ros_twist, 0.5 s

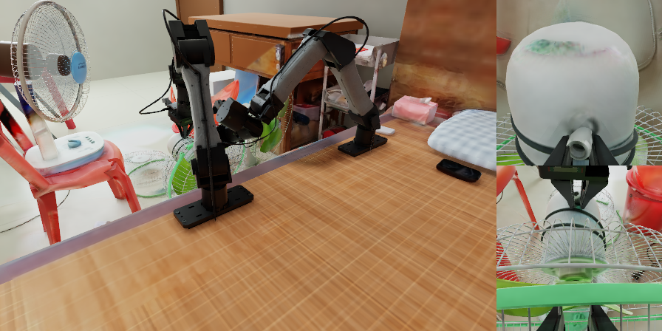R 235 155 74, 89 15 -43, 19 -98 3, 17. L 420 184 25, 21 5 -98, 18 -98 -1, 13. Camera -543 587 472, 71 -51 -50, -58 -81 0

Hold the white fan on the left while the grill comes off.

right_twist: {linear: {x: 0.000, y: -0.001, z: -0.002}, angular: {x: -0.01, y: 0.00, z: 0.00}}
right_gripper: {position: 0.000}
left_twist: {linear: {x: 0.000, y: 0.000, z: 0.000}, angular: {x: 0.00, y: 0.00, z: 0.00}}
left_gripper: {position: 0.000}
